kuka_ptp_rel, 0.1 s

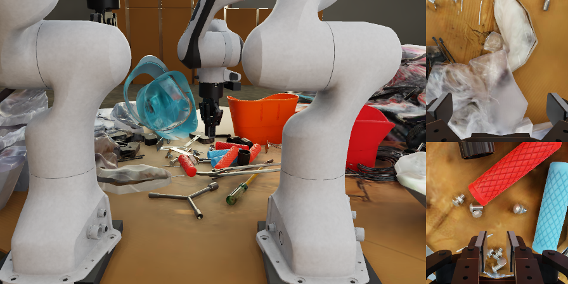R joints 7 27 11 -119 -6 145 42, 559 -31 74, -1 2 -100, -90 -43 0, 20. L joints -1 -41 0 -153 0 113 45, 334 216 323, 2 1 -100, -100 2 -2, 85. Camera -678 -49 408, 96 1 -29, 1 -100 0

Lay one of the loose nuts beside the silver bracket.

R: PTP_REL {A1 0.27, A2 0.94, A3 -0.07, A4 0.72, A5 -0.49, A6 0.26, A7 -0.67}
